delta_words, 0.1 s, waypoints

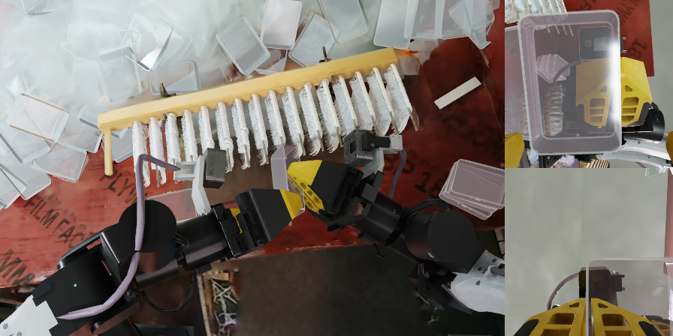R -18 645 218, -84 -35 42, -36 93 5, 2. L -43 656 173, 87 30 40, 36 -93 -8, 93. Camera 933, -11 94 33, 99 12 0

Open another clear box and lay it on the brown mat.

R right 8 near 2 tipaway 1 ccw 1 close 2 L left 20 up 10 near 6 ccw 1 open 1
